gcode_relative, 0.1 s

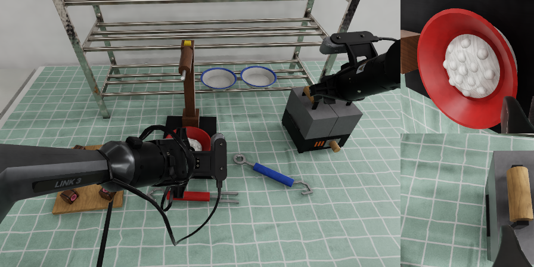R 430 -254 190, 64 7 -77, 12 -99 2, 32. L 352 58 64, 61 -5 -79, -79 7 -61, 14. Camera 0 29 528, 69 -2 -72, -3 -100 -1

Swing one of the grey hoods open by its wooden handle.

T1 G91 G1 X0.0 Y0.0 Z0.0 A0.0 B0.0 C0.0 S30.7
T2 G91 G1 X0.0 Y0.0 Z0.0 A-0.2 B-0.2 C-0.2 S14.0
